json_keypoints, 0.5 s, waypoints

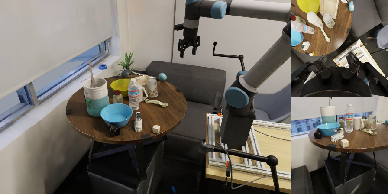R 335 -3 324, 0 0 -100, -66 -76 0, 85. Camera 313 1155 733, 19 -84 -51, -97 -22 0
{"arm": {"points": [335.6, -2.6, 443.6, 369.8, 36.5, 323.3, 301.1, -42.8, 323.8]}}

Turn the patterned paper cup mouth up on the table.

{"arm": {"points": [346.8, -26.9, 427.2, 375.0, 34.4, 314.9, 314.6, -50.6, 302.5]}}
